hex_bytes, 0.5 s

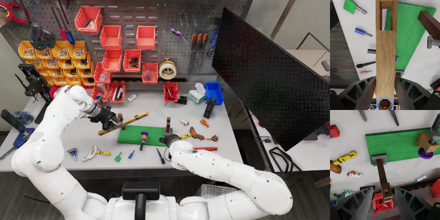R 59 848 483, -11 73 68, -98 -20 5, 31. L -235 817 534, 54 84 4, -8 0 100, 22. Camera 1046, 3 78 62, 100 -3 0

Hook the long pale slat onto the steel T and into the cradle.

5CCC2B44345C87E9CA9C51FA6E58037EA56D79AFFF
